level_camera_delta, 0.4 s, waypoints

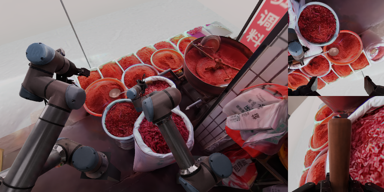R -10 1128 839, 28 61 74, 39 63 -67, 29. L -347 620 527, 0 89 46, -100 -2 4, 87. Camera 1841, 0 84 54, 100 0 0

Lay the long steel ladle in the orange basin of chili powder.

R500499500500500500529
